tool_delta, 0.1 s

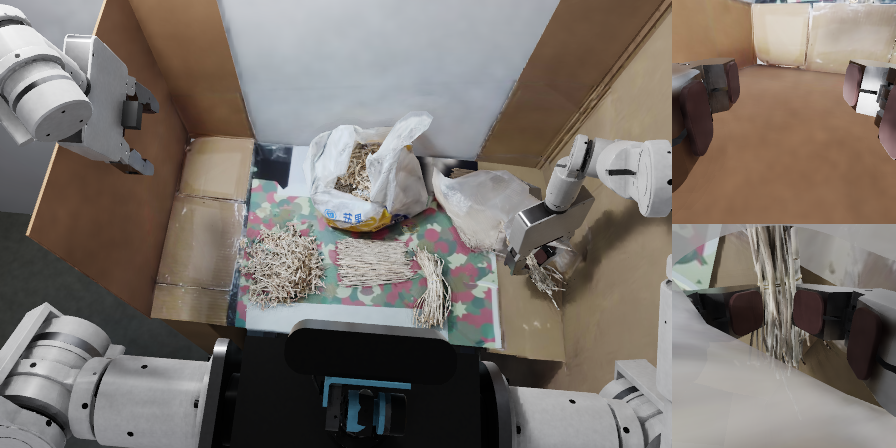R 491 1212 388, 16 98 -13, 93 -11 36, 17. L -341 861 521, 0 95 31, -8 31 -95, 102. Camera 1266, 2 93 38, 100 -2 0

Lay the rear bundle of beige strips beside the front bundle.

R490479499501498503499 L502500499
